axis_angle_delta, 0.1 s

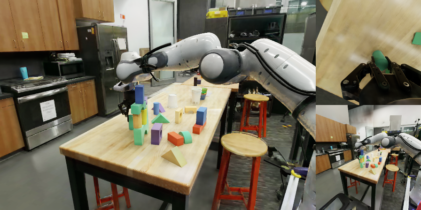R 787 -50 54, 0 1 -100, -65 -76 -1, 34. Camera 88 580 424, 61 -74 -30, -77 -63 -1

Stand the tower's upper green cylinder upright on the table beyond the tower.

position: 0.1 -0.2 -0.1; rotation: -0.78 0.32 0.54 0.7; gripper: 0.0
